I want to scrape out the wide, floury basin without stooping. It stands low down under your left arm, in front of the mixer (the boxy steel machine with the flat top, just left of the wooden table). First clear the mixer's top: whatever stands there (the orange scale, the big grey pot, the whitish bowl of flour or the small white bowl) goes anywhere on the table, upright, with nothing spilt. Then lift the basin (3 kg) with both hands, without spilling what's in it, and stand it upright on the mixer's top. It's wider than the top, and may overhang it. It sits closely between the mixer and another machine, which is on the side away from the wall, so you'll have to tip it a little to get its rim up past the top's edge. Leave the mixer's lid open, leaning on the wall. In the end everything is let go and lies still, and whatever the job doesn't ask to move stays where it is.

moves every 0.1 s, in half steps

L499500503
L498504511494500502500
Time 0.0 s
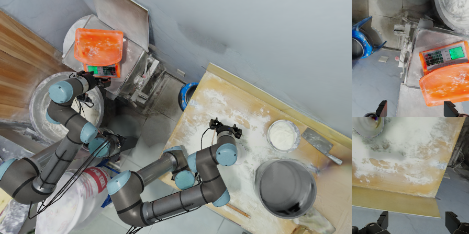C585 R560758266520587545406503535088 L406760326519587545407501536087

L493508528487500505500
L487514547477500506500
L478522570466500506500
L466532593457498505500
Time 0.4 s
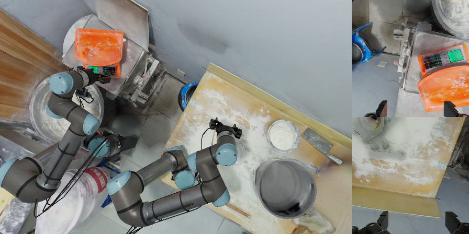C585 R560758266520587545406503535088 L405762331516591538407502536087

L449546617451498499500
L427562639444496493500
L402578657443494484500
L372596668442490474500
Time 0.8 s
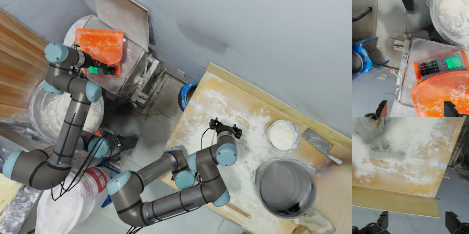C585 R560758266520587545406503535088 L397769346517597517406511534087

L342612675445486465500
L368590633459488470500
L347600628464486464500
L327610621468482458500
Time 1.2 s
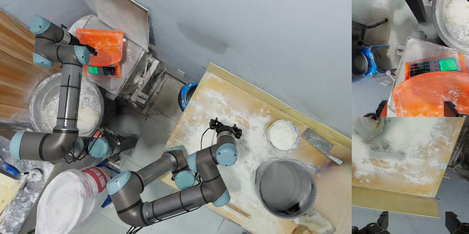C585 R560758266520587545406503535088 L383779363528596500407527526087

L301624619472480453500
L337602591479482461500
L327606580484480461500
L326606566488480462500
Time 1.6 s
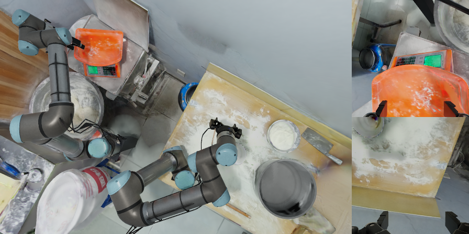C585 R560758266520587545406503535088 L359794377546588492413547514087

L326604555491478463500
L339596544494480466500
L375576531497484474500
L415550518498488482500
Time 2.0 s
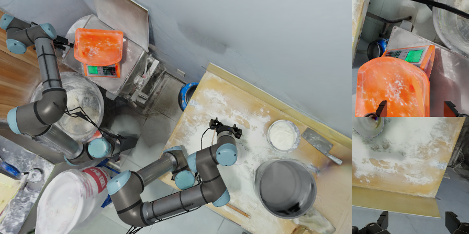C585 R560758266520587545406503535088 L341805382559581493419559505087

L450530510500494489500
L472514506500496494500
L487506505
L492502503
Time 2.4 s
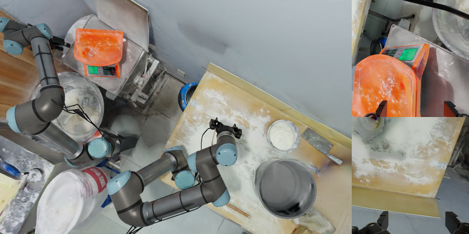C585 R560758266520587545406503535088 L336808383562579494421562503087

L497500503
hold
hold
R500498506
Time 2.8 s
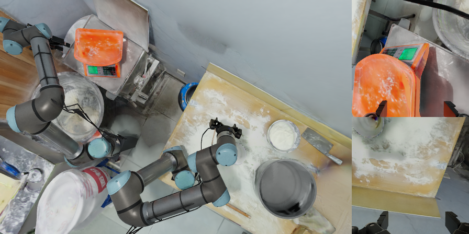C585 R560758266520587545406503535088 L336808383562578494422562503087

R503492525503498503500
R503482554505496507500
R504470592509492512500
R499464639511490517500
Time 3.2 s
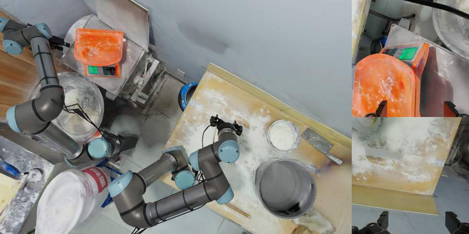C585 R560756272517587547406500533088 L336808383562578494422562503087

R490462684513486523500
R473466729512484528500
R446478773512482534500
R449488723508484527500
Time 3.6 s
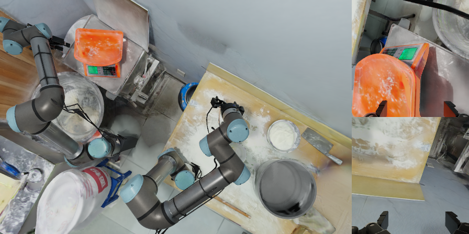C585 R558752297504586552404488527088 L336808383562578494422562503087

R417504752507484531500
R377524777504482535500
R392524724504484528500
R344546757501482532500
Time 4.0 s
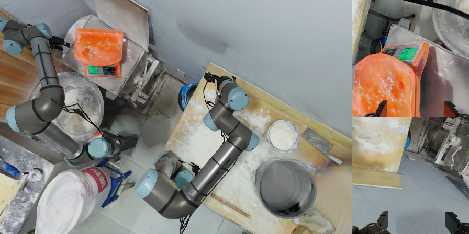C585 R547754327489584553405475520088 L336808383562578494422562503087

R376538690500486523500
R321562723498484529500
R357552667497488522500
R292580699493484528500
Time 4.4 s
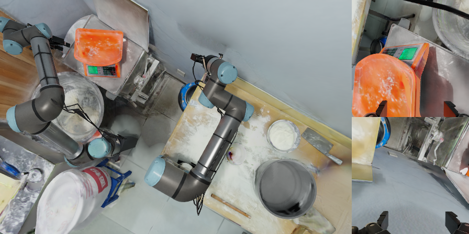C585 R529760351477582552407465515088 L336808383562578494422562503087

R333564650496488523500
R266594677491484527500
R314576632493488522500
R247606647488484526500
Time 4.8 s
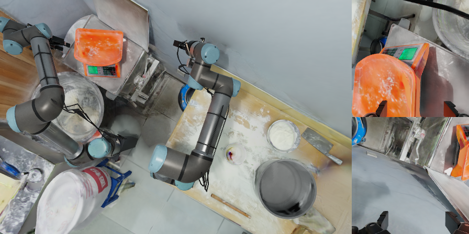C585 R505769371466581548411456511088 L336808383562578494422562503087

R300584607492488520500
R239614614487486524500
R298590582491490516500
R242616581486486520500
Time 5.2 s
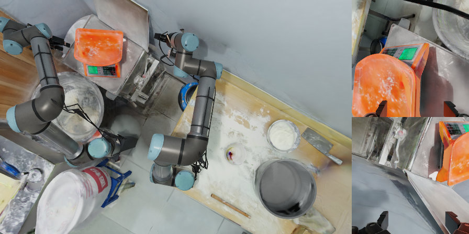C585 R478781384456580542414449508088 L336808383562578494422562503087

R302590557490490514500
R257612552487488517500
R315586535490490512500
R284602527488490515500
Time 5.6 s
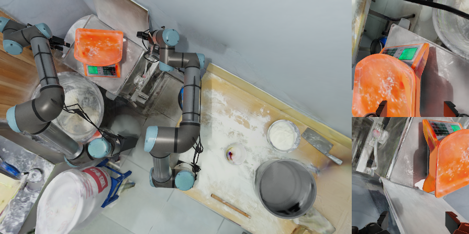C585 R452793391449578536418444507088 L336808383562578494422562503087

R277608518486488514500
R282606509486490514500
R320588502489490510500
R374562499492494507500
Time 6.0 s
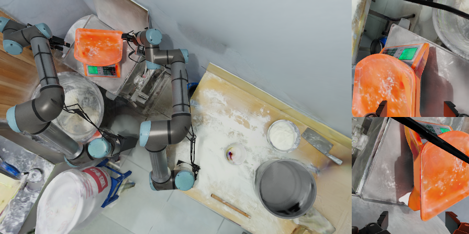C585 R430804393444578530420440507088 L336808383562578494422562503087

R425536498495496504500
R460520500
R481510501
R490504502
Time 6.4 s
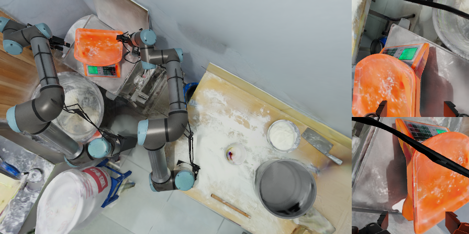C585 R421809392443577527421439506088 L336808383562578494422562503087

R496502499
hold
hold
hold
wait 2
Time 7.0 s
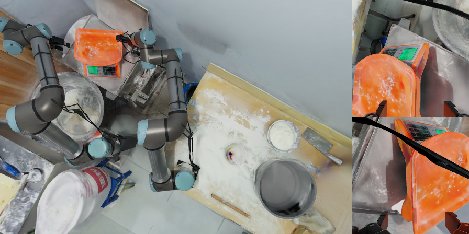C585 R420809392442577527421439506088 L336808383562578494422562503087

R493508505500500500460 L506510500500500500460
R488518507500500500460 L513518500500500500460
R481524511500500500460 L519526499500500500460
R477528513 L523530500
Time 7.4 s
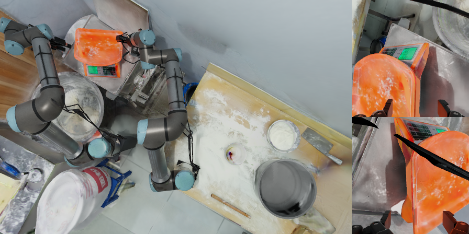C585 R419811393442577527421439506074 L337810383562578494422562503065

R477528513500500500461 L525528499500500500469
R479526512500500500476 L523528498500500500485
R483522511500500500490 L521522499500500500495
R484520510500500500495 L519520499500500500495
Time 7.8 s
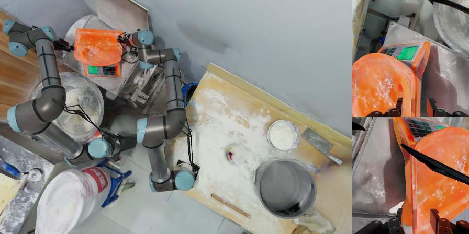C585 R416814394442577527421439506044 L340813383562578494422562503042

R486518509 L517518500
R486518509 L515518499
R488516509 L515516499
R488516507 L513516500
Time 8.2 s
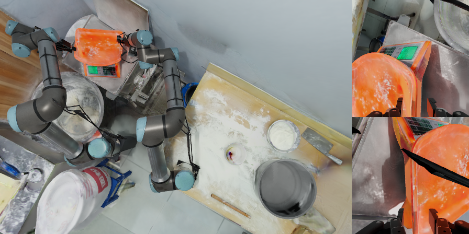C585 R415816395442577527421439506042 L341815383562578494422562503042

R489514506 L513514500
R489512506 L511512500
R491510505 L511510500
R491510505 L511510500
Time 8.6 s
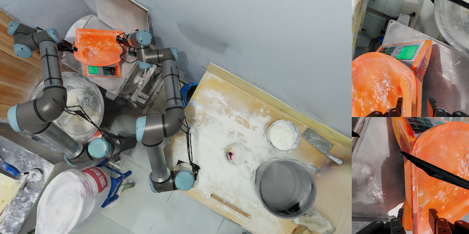C585 R413818396442577527421439506042 L343817383562578494422562503042

R493508505 L508508499
R493508505 L508508499
R495508504 L508508499
R495506504 L506506500
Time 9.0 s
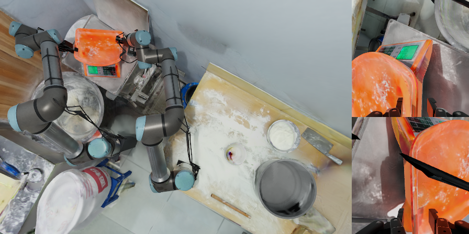C585 R412819396442577527421439506042 L343818383562578494422562503042

R495506504 L506506500
R495506504 L506506500
R495506504 L506506500
R495506504 L506506500
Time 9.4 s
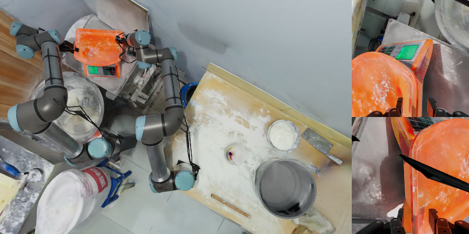C585 R412819396442577527421439506042 L344819383562578494422562503042

R495506504 L506506500
R495506504 L506506500
R495506504 L506506500
R497506503 L506506500
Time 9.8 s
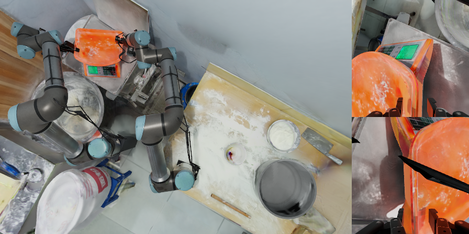C585 R411820397442577527421439506042 L345820383562578494422562503042

R497504503 L506504500
L504502501
hold
hold
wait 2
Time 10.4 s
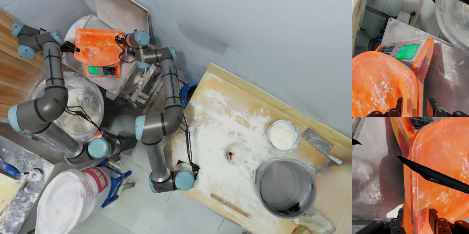C585 R411821397442577527421439506042 L345820383562578494422562503042

R501500502502502499460 L500500500500502500460
R501500502502502499460 L500500500500502500460
R500500500500502500460 L499500498500502500460
hold
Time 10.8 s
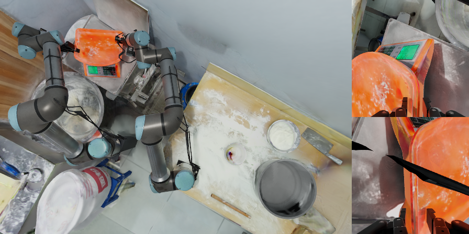C585 R411821397443577528421439507028 L345820383562578494422562503020

R501500497500500500465 L498500501501500502473
R501498497500500500480 L499500503501500502488
R499496498500498500486 L499500503500500500487
R499496498500498500486 L499500503500500500487
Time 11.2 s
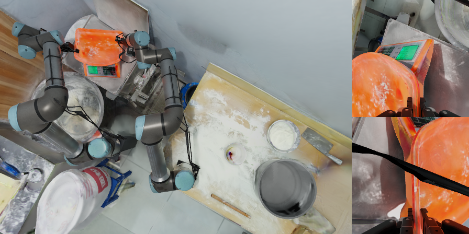C585 R411821397443577528421439507014 L345820383562578494422562503013

R499496498500498500486
R497496499
R497496499
R497496499
R497496499
R497496499
R498496501
hold
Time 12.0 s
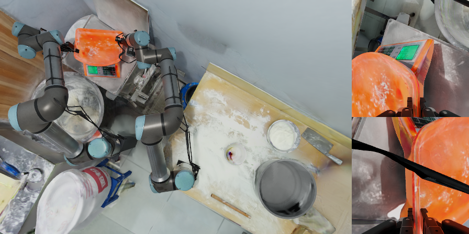C585 R411821397443577527421439507014 L345820383562578493422562503013

hold
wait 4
R499480496 L497482497
R497464491 L493464492
R493446488 L491448486
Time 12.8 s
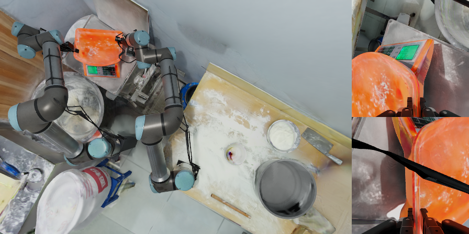C585 R411821397443577527421439507014 L345820383562578493422562503013

R492432484 L488434485
R491424482 L488424483
R491422482 L488422483
R493440488 L491440486
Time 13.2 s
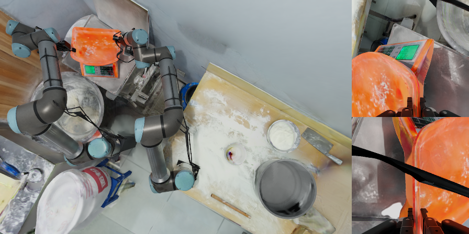C585 R410812395442577527421439506014 L344812381562578493422562503013

R497456491 L492456490
R498472494 L495472493
R501484497 L497484497
R502488499 L497488499
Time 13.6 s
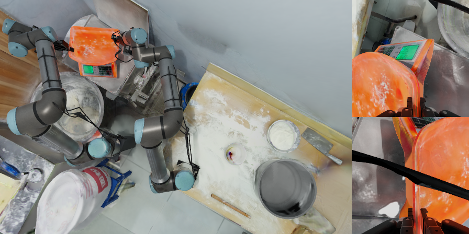C585 R409809394442577527421439506014 L343808380562578493422562503013

R502492499 L497492499
R502494499 L497492499
R502496499 L499496498
L500498500
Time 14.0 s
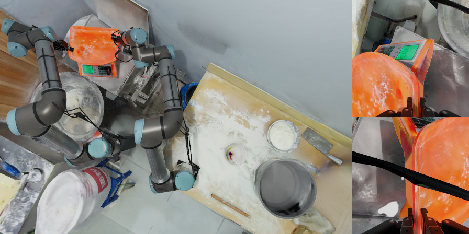C585 R409807394442577527421439506014 L343807380562578494422562503013

hold
R503502501
R503504501
R503504501
R513504495 L511502496
R524504489 L522504490
R533504486500502500490 L533504486
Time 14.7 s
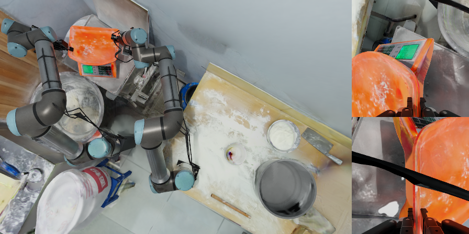C585 R410807393443577527421439506014 L344806380562579494422562504013

R541506483 L540506481
R544504480 L544506480
R546504479 L546506479500502500490
R547504478 L547506478
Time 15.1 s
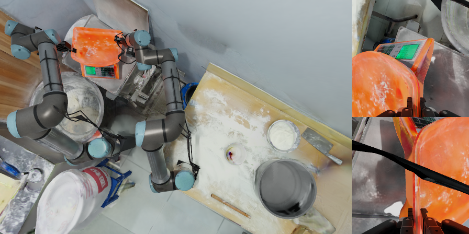C585 R415807391443577528421439507014 L348806378562579494421562504013

R547504478500502500490 L547506478
R547504477 L547506478
R545504477 L547506478
R545504477 L547506478498502501490
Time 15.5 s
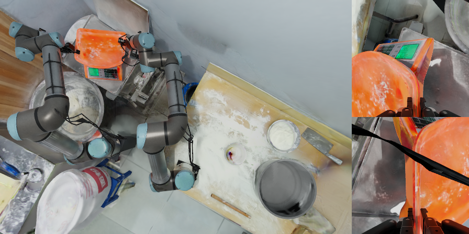C585 R419807388443577528421439507014 L353806376561579494421562505013

R545504477500502500490 L546506479
R545504477 L546506479
R545504477 L546506479
R536504483 L538506482
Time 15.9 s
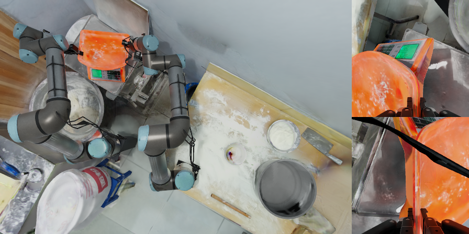C585 R425807385443577529421439508014 L358806373561579494421561505013

R536504483501502502490 L538506482499502498490
R538504482 L538506482
R540504481 L542506481
R544504480 L544506480
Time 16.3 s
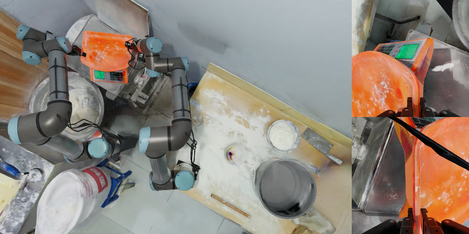C585 R429807383443577529421439508014 L363806371561579494421562506013

R544504480 L546506479498502501490
R545504477500502500490 L546506479
R545504477 L546506479
R536504483 L536506483
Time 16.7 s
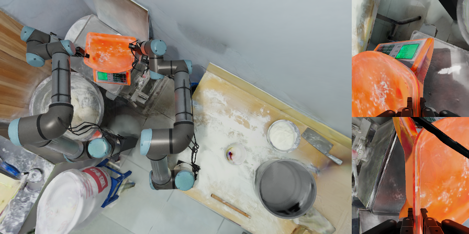C585 R434807380443577530422439509014 L367806369561579493421562506013

R536504483 L536506483497502499490
R536504483 L538506482
R540504481 L542506481
R541504479500502500490 L544506480499504498490
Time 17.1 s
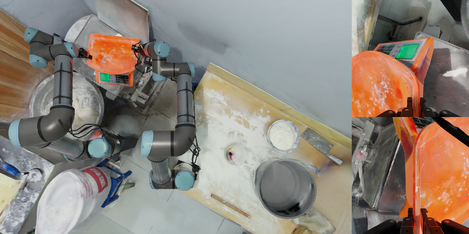C585 R438807378444577530422439509014 L372806367561579493421562506013

R543504478 L546506479
R545504477 L545506477
R545504477 L547506477
R536504483 L538506482
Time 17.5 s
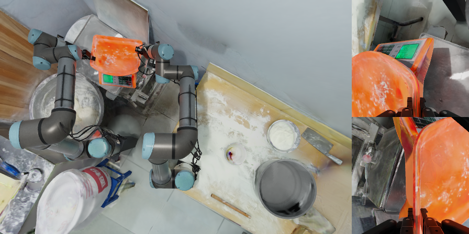C585 R443807375444577531422439510014 L377806365561579492422562508013

R536504483 L538506482
R536504483500502500490 L538506482
R539504479 L540506481
R541504479 L544506480498502501490
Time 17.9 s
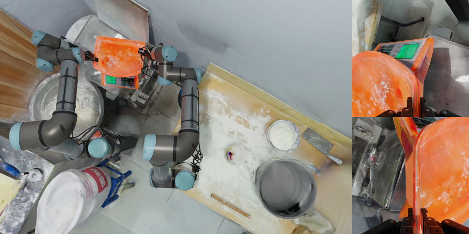C585 R448807373444577531422439510014 L381806363561579492422562508013

R543504478 L545506477
R545504477 L545506477
R545506477500502500490 L547506477
R536506483 L537508480
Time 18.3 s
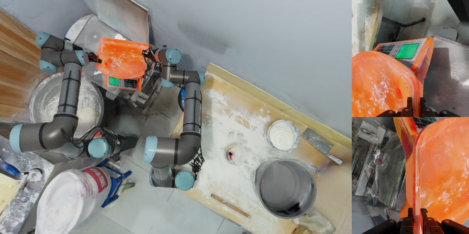C585 R453807370444577531422439511014 L386806361561579492422562508013

R536506483 L538508482
R536504483 L538508482498502501490
R539504479 L540506481
R541504479 L543506478
